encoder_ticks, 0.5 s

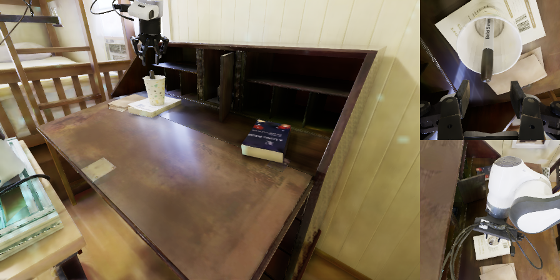R joints 8 1 -5 -128 25 132 90, 544 88 179, 7 32 -94, -97 23 0, 46. Camera 72 -672 284, 65 60 -47, 68 -73 0
2135,2057,1995,587,2336,3555,3069,46

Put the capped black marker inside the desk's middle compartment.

2137,2063,1991,592,2336,3553,3067,46
